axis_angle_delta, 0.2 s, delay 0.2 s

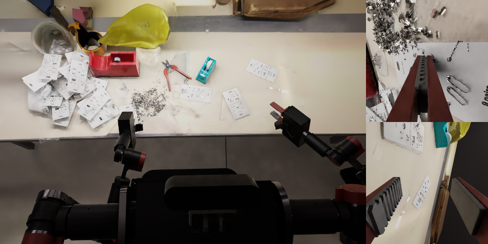R 397 -325 109, 77 48 -43, 36 23 90, 47. L 390 253 18, 64 -1 -77, -77 -1 -64, 0. Camera 17 50 1187, 30 -1 -95, -2 -100 0

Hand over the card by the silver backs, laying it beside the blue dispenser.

right position: 0.0 0.0 0.0; gripper: 4.8
left position: -3.5 -0.7 -0.2; rotation: 0.01 0.99 0.13 0.8
